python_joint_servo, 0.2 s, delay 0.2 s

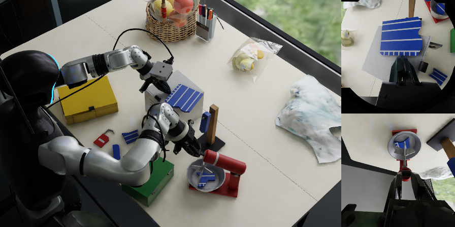R joints -86 -74 76 -3 -32 4 83, 339 -270 147, 36 -46 -81, 79 62 0, 18. L joints -92 14 -36 56 -2 37 -55, 432 -28 134, 37 -53 -76, -92 -34 -21, 0. Camera -203 -794 1200, 42 49 -76, 77 -64 0
right.servo_j([-1.494, -1.288, 1.321, -0.061, -0.566, 0.061, 1.457])
right.gripper.move(0.018)
left.servo_j([-1.606, 0.238, -0.630, 0.986, -0.043, 0.651, -0.966])
left.gripper.move(0.000)

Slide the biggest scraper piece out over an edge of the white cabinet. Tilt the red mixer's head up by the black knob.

right.servo_j([-1.633, -1.289, 1.339, 0.129, -0.712, -0.115, 1.419])
right.gripper.move(0.003)
left.servo_j([-1.613, 0.219, -0.629, 1.008, -0.042, 0.647, -0.952])
